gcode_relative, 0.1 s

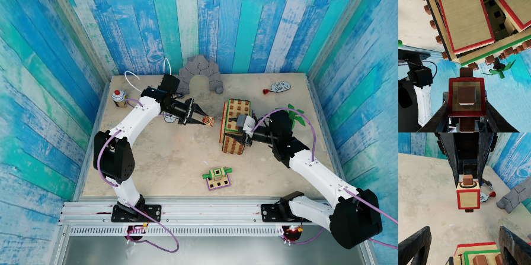R 270 -74 238, 40 88 -25, 89 -32 32, 56. L 314 24 224, -11 -86 -49, 88 -31 36, 31. Camera -152 25 943, 49 2 -87, 0 -100 -2

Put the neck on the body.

T1 G91 G1 X0.0 Y0.0 Z0.0 A0.0 B0.0 C0.0 S55.3
T2 G91 G1 X0.0 Y0.0 Z0.0 A-0.1 B-0.1 C0.3 S0.0
